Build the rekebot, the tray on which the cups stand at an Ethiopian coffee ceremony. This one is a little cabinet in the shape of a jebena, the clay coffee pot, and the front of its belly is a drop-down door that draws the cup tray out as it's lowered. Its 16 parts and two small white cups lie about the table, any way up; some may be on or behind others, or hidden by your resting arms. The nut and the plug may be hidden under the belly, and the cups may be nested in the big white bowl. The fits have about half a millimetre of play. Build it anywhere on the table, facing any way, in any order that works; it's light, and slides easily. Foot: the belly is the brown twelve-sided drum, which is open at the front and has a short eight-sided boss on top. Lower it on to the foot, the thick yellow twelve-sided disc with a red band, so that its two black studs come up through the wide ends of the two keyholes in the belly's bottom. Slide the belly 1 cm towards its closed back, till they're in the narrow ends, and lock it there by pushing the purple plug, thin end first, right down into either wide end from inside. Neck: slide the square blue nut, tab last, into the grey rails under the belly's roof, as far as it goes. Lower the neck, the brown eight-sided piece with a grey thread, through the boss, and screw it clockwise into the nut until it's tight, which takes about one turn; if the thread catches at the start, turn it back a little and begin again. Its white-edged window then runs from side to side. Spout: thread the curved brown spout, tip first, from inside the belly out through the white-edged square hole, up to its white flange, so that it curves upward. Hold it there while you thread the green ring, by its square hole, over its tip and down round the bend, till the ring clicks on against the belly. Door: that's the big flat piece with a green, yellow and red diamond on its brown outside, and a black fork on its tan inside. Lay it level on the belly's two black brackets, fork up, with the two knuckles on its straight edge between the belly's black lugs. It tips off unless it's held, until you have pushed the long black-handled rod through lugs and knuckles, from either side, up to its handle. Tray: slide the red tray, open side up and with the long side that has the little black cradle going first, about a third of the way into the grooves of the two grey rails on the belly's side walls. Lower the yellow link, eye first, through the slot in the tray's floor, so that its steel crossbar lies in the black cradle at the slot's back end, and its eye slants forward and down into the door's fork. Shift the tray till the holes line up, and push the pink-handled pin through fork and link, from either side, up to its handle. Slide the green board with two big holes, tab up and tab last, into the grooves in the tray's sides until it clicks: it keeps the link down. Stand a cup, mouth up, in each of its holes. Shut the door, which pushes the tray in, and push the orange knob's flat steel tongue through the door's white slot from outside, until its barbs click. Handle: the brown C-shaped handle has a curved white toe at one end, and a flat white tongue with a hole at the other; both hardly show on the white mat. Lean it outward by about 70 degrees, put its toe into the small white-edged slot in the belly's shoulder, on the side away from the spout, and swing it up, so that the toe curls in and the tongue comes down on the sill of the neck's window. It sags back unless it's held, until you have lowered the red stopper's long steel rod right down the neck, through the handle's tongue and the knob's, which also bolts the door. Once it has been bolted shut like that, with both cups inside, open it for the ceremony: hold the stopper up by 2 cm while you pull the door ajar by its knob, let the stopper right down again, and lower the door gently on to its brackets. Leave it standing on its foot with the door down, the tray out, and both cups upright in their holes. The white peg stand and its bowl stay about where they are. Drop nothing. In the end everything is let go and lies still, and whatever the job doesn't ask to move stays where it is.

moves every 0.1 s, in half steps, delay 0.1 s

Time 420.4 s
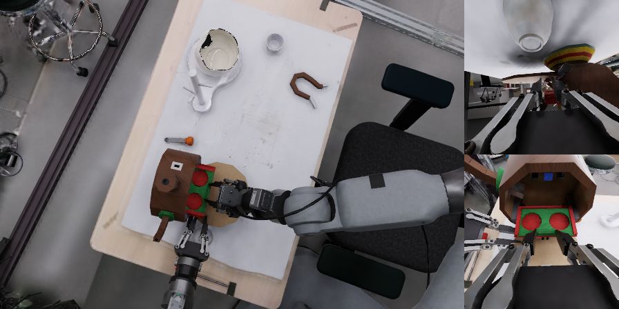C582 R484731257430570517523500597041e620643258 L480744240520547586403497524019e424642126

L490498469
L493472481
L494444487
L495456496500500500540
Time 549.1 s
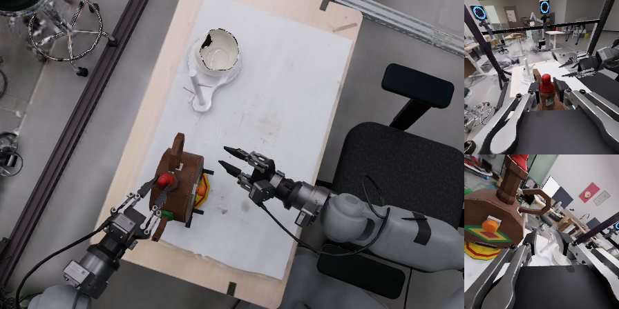C582 R494702278416523550530442576039e646681216 L465683262551535578584501445026e426620121

R493524465465496500500e504472521
R493524462467496499500e501474521
R492522460468496498500e501474521
R493520458468496498500e501476521
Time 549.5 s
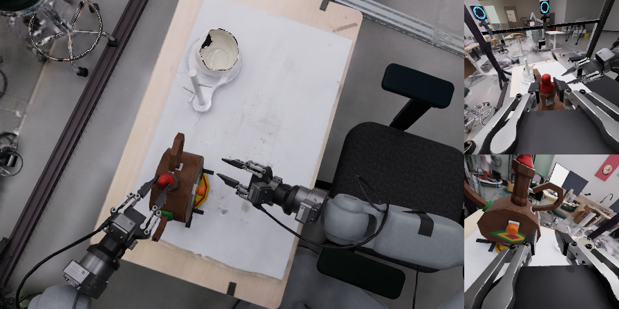C582 R492708271415535541528465589039e646675220 L465683262551535578584501445026e426620121

R494516459471496499500e500478519
R495516461475496497500e499480517
R495514461477496497500e498482515
R494510464478496499500e498484513
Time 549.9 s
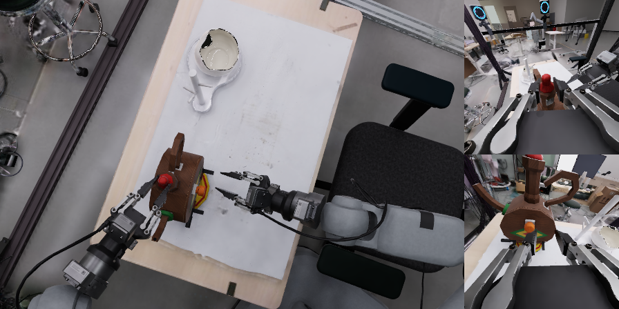C582 R492712263415544530526484595039e646671224 L465683262551535578584501445026e426620121

R496510467480498498500e498486513
R497508472485498498500e497488511
R497504476489496497500e498490508
R498502485492498498500e499494505
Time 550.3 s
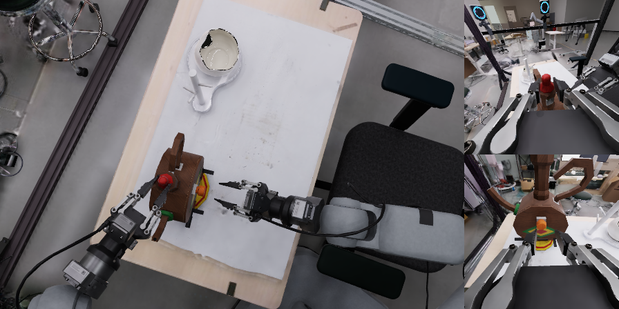C582 R491714256416548523525497597039e646668226 L465683262551535578584501445026e426620121

R498500489e499496503
R499500494e501496502
hold
hold
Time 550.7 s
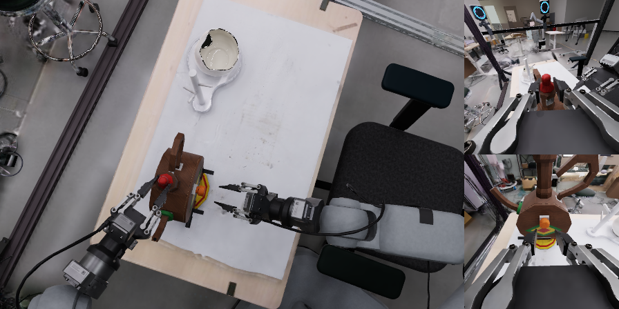C582 R491714255416550521525500597039e645668227 L465683262551535578584501445026e426620121

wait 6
R490506503
R483510506
R484510508
R484510508
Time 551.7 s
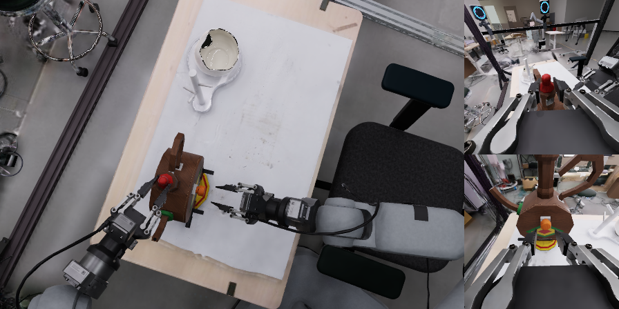C582 R489715255416549521524500597039e643666231 L465683262551535578584501445026e426620121

R484510508
R485510507
R487508506
R489506505
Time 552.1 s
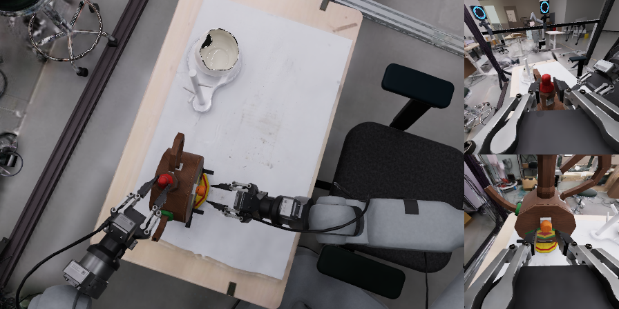C582 R485717255416549521524500597039e640665236 L465683262551535578584501445026e426620121

R490506506
R490506506
R490506506
R491504505
